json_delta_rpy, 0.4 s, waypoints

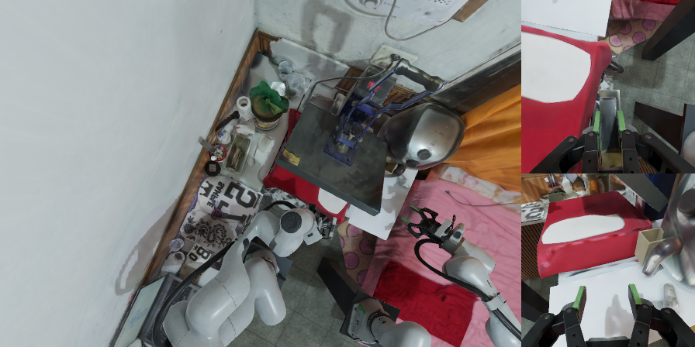R 529 -179 160, 24 87 -44, 96 -27 -2, 62. L 328 209 198, 8 -41 -91, -98 -20 0, 24. Camera 377 489 1319, 3 2 -100, 41 -91 0

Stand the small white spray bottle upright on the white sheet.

{"right": {"position": {"x": 57.7, "y": -20.3, "z": -29.4}, "rotation": {"roll": 4.0, "pitch": -1.9, "yaw": -5.9}}, "left": {"grip": 0.00}}
